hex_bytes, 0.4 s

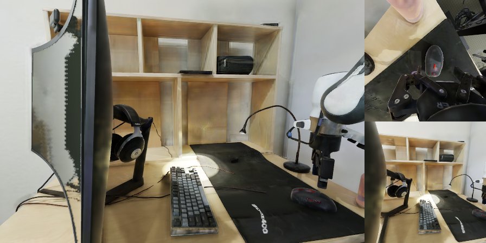R 457 285 497, 2 100 1, -51 2 -86, 88. Camera 375, 0 16 99, 100 0 0

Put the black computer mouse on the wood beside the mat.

7FF80396B7EE80080200E
